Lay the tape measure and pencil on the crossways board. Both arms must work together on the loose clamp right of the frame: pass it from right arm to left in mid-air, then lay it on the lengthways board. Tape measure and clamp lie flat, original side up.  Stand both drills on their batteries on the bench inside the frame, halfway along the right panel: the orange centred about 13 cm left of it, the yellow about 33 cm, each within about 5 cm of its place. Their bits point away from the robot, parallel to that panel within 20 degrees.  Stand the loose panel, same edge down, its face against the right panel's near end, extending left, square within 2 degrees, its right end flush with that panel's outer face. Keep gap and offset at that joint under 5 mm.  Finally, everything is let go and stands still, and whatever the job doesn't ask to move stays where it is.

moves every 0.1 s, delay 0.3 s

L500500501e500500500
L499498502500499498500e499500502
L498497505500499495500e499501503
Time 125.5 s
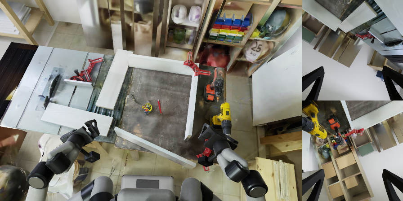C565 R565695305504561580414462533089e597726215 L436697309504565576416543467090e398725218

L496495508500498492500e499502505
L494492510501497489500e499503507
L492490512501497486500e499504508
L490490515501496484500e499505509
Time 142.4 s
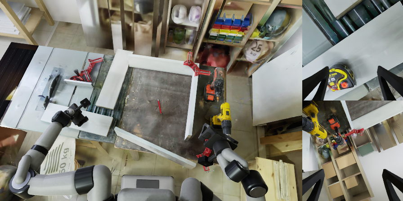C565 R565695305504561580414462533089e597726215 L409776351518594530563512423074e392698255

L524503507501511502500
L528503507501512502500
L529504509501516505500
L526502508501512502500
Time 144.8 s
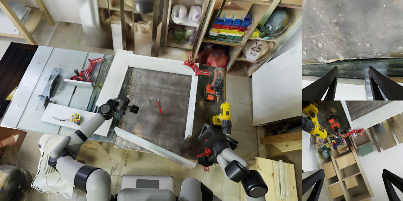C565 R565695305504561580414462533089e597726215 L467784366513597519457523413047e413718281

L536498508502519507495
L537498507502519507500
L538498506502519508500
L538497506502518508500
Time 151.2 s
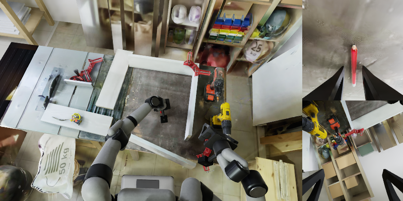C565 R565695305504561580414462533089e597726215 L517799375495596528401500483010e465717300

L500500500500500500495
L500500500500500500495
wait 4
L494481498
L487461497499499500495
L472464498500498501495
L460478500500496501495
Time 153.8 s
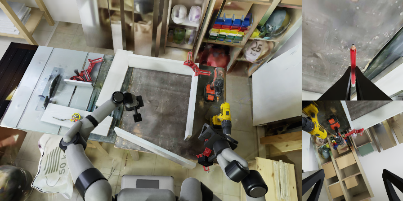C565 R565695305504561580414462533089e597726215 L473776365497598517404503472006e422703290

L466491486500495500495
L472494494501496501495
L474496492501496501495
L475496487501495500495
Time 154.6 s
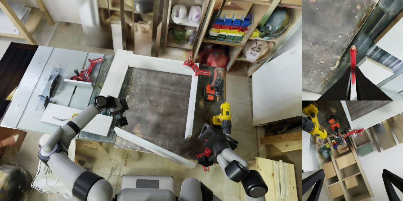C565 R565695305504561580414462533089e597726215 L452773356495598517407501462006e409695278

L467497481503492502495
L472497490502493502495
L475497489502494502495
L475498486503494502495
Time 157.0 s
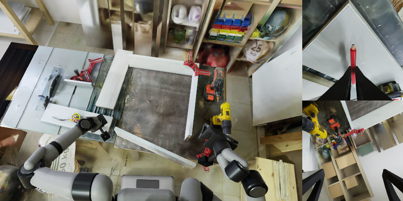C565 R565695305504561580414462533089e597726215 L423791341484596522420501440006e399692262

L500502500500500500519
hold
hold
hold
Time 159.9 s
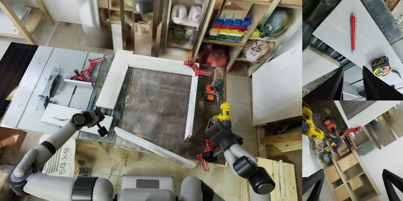C565 R570690309496559580424446536089e599726219 L423771341483596523420501440028e398682257

R528479518501505522500e504501518
R529480519500506524500e503500519
R531482521499506526500e503499520
R532484523498505526500e503498522
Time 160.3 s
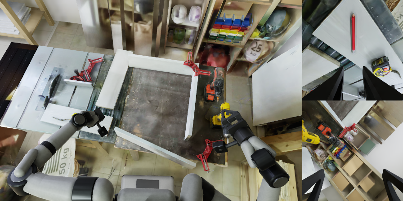C565 R580683316484556581445427540089e600727225 L423771341483596523420501440028e398682257

R531487526497505527500e503497524
R530490529496505527500e503496525
R528493531494504528500e502494525
R526497533492504528500e502493526
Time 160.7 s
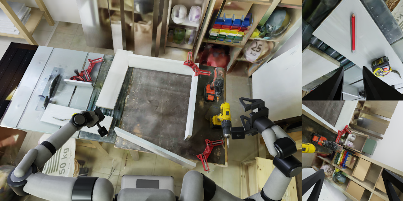C565 R591678325469551580478414547089e602726233 L423771341483596523420501440028e398682257

R521500534491503528500e501491527
R516504536489503527500e500490527
R512508538487502526500e499488527
R506511539486502525500e498485527
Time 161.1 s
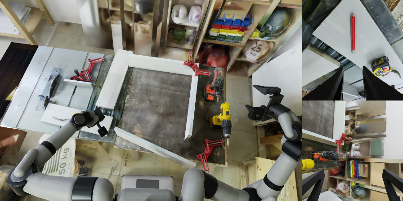C565 R601679339453546576514419557089e602723243 L423771341483596523420501440028e398682257

R500513538484502523500e497484527
R494516537482502521500e496482526
R488519535481501519500e495480525
R484520531480501517500e494479524
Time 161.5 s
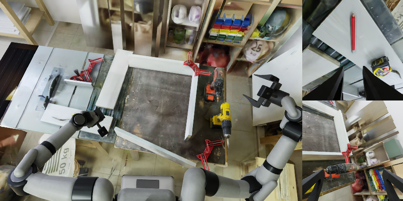C565 R604686355439542567541445572089e602718254 L423771341483596523420501440028e398682257

R481522528479502516500e493478523
R478523524478502513500e492476521
R477523519477503510500e491474519
R477522513477504508500e490473518
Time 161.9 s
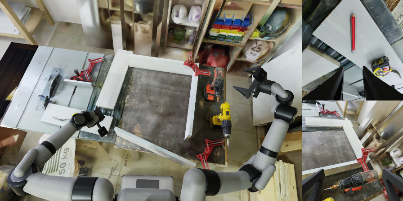C565 R597699369428544553553486584089e600709264 L423771341483596523420501440028e398682257

R480521508477505505500e490472515
R482522503477505503500e489472514
R485521499477506501500e488472513
R490518494478507499500e488472510
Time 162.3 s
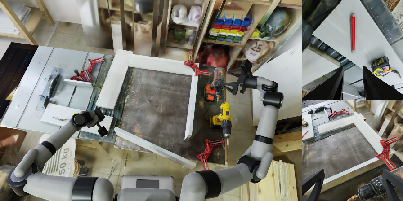C565 R589710374425551542557518581089e597700270 L423771341483596523420501440028e398682257

R495516490479508496500e488472507
R500513487480509495500e488473505
R505510485482510493500e488474504
R510507483483511493500e488475502
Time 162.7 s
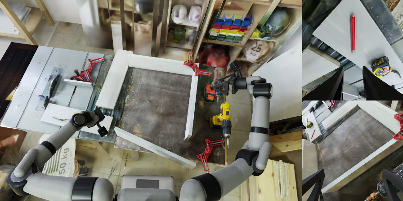C565 R584722370429565528565544562089e592688274 L423771341483596523420501440028e398682257

R514504481484512492500e489476500
R517501480486513491500e489477499
R518497480488512491500e489478498
R520493481489512491500e490480497
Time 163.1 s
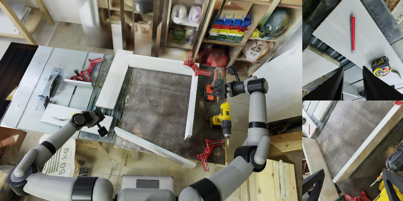C565 R588726364439576521576550541089e588680275 L423771341483596523420501440028e398682257

R521491481491512491500e490482497
R520491481492512491500e491483496
R520489483493512492500e492485496
R518487485495510493500e493487497
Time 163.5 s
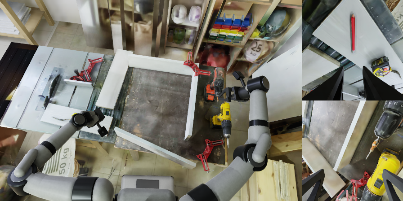C565 R596726355452586515587545518089e584673274 L423771341483596523420501440028e398682257

R515490486496508494500e494489497
R513490488497508495500e495491497
R511491491497507495500e496493498
R507493494498505497500e496495499
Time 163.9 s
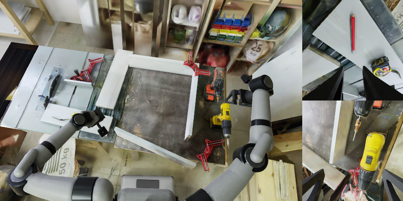C565 R604723347463592514593537501089e581668273 L423771341483596523420501440028e398682257

R504497496499502498500e497497500
R502498498e499498500
hold
hold
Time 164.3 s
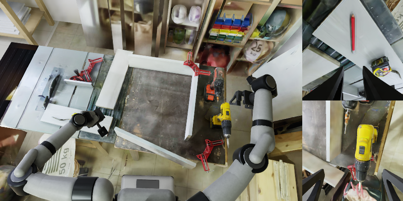C565 R607721344468594513594533494089e580666272 L423771341483596523420501440028e398682257

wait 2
R500508501
R500516500
R498520500
R501517497e500504501
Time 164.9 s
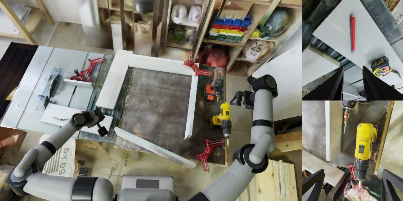C565 R607721345470594513595531494089e580666272 L423771341483596523420501440028e398682257

R501512498e497501502
R502508500
R497506503
R497508502
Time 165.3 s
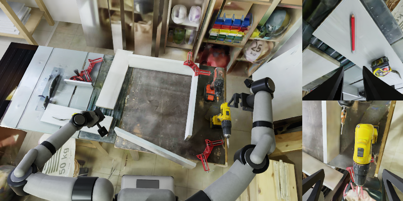C565 R608728343470595512595531492089e582667272 L423771341483596523420501440028e398682257

R498510501
R497510501
R498506501e496500502
R499502500e496498502
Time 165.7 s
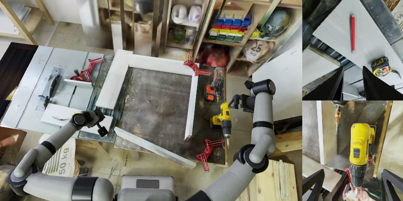C565 R607731344470594513595531493089e581668272 L423771341483596523420501440028e398682257

hold
R496498502
R497500502
R497500501
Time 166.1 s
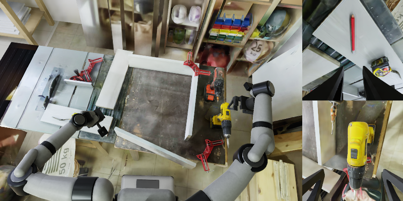C565 R608732344470594513595531493089e581668272 L423771341483596523420501440028e398682257

R498500501
hold
hold
hold
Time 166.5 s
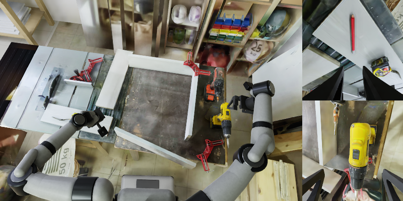C565 R607732344469594513594532493089e581668272 L423771341483596523420501440028e398682257

R497515500498501499500
R495530500496502499500
R492538499495502499500
R492537498496501500500
R494528499
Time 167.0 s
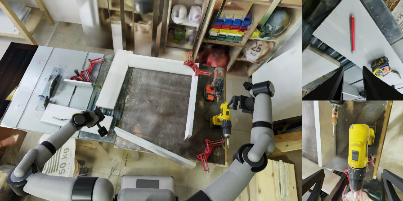C565 R607736345471595512595530492089e581669273 L423771341483596523420501440028e398682257

R496523500e498507505
R497519500e496505505
R500514499
R499510501
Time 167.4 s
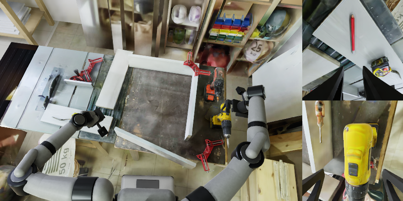C565 R604748345470595510595531490089e582674275 L423771341483596523420501440028e398682257

R500508500
R500509499
R499508499
R499509499
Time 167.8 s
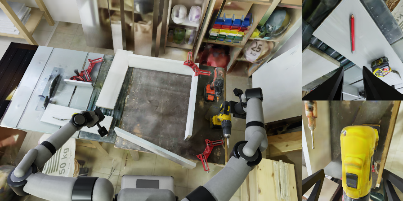C565 R603752345471595509595530490089e581675276 L423771341483596523420501440028e398682257

R500510499
R500509499
R500506499499500500460
R500503499499500500460
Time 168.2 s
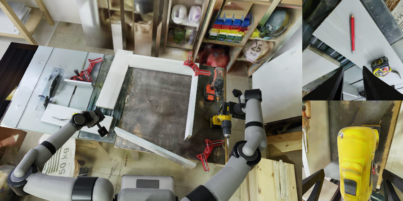C565 R603755345471595510595530490089e582676276 L423771341483596523420501440028e398682257

R500502499499500500460
R501501498500501500460
R501501499500501500460
R501501499500501500460
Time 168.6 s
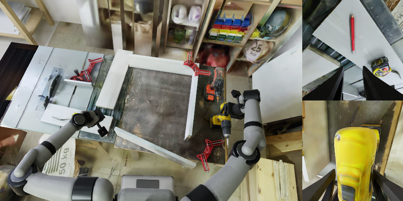C565 R603756345471595509595530490049e581677277 L423771341483596523420501440028e398682257

R500501499499500500460
R501501498
hold
hold
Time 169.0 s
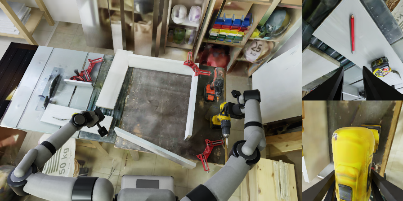C565 R603756345471595509595530490049e581677277 L423771341483596523420501440028e398682257

hold
R506480493
R512459487500499500490
R503443486501491500490
R496434493505485500490
